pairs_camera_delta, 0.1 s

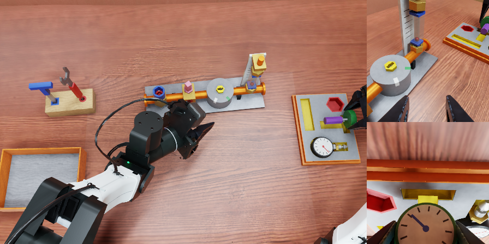R 426 -10 879, -39 33 86, 6 94 -34, 47. L 50 -2 821, 78 -39 50, 59 73 -35, 32. Camera 896, -2 -35 -94

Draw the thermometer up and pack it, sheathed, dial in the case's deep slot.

R: position x=-1 y=+2 z=+3 rotation rx=-0.4 ry=-0.1 rz=+0.4 grip=-47 | L: grip=+1
